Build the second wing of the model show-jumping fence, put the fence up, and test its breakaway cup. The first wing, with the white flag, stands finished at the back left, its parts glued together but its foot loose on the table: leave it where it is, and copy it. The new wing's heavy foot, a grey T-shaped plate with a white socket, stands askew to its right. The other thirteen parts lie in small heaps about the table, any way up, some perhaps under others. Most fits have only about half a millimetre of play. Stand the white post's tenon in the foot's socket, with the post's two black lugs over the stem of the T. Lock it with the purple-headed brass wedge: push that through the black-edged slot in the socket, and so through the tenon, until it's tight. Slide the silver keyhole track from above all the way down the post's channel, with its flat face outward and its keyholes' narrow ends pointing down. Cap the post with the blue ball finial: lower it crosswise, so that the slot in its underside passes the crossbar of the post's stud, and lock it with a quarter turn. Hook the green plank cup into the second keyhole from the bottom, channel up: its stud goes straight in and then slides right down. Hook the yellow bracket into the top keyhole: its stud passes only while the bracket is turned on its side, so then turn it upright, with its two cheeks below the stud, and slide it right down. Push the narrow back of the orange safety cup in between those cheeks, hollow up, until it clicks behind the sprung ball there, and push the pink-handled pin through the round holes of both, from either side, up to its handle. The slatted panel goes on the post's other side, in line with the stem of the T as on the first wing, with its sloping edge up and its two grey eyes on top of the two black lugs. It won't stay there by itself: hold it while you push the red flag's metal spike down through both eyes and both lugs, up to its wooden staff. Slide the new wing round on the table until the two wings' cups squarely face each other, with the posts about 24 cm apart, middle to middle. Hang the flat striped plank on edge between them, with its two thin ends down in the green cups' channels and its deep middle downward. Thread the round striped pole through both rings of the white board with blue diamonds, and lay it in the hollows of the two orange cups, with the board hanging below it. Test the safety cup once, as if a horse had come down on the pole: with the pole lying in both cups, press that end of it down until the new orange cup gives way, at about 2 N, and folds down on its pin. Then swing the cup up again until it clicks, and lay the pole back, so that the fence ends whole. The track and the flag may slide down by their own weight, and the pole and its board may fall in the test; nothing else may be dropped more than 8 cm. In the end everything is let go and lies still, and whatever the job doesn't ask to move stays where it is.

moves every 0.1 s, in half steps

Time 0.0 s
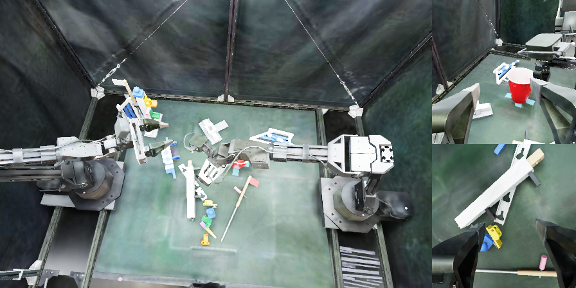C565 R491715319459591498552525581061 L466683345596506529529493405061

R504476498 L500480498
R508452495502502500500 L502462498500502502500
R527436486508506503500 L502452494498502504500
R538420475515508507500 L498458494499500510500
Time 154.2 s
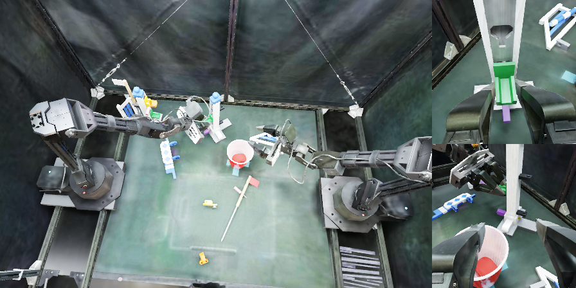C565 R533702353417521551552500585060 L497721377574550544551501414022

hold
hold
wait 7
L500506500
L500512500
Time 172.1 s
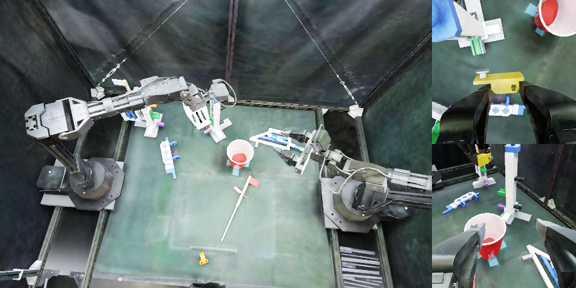C565 R552690342417521551552500585061 L490695362522597509542499409029

L510494531502484498490
L516500529502490500490
L520506527502492502490
L518510527502492504490
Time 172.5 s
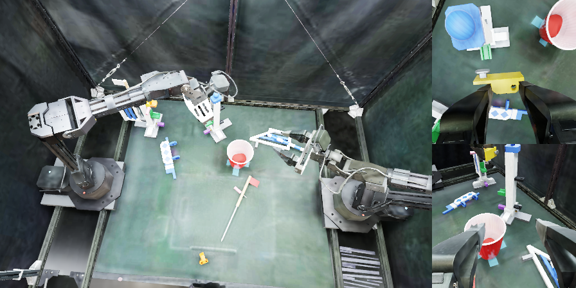C565 R552690342417521551552500585061 L492693366524596512548499412029

L513514519502494504490
L515516519
L517514517
L517516517
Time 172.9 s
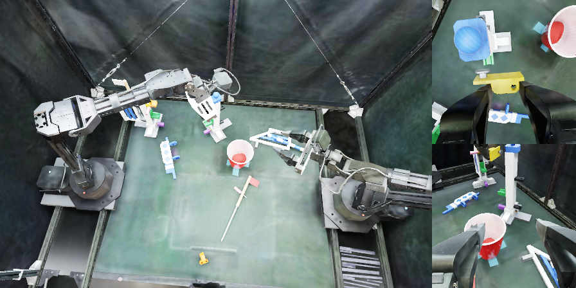C565 R552690342417521551552500585061 L495693368523596513550499414029

L517518515
L511518511
L507514510
L505516508
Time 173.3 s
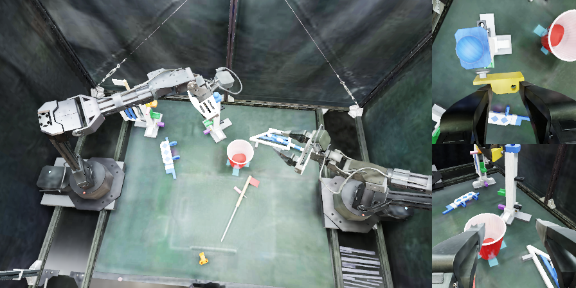C565 R552690342417521551552500585061 L496693369523596513550499414029

L504516506
L505514508
L502512506
L502506504
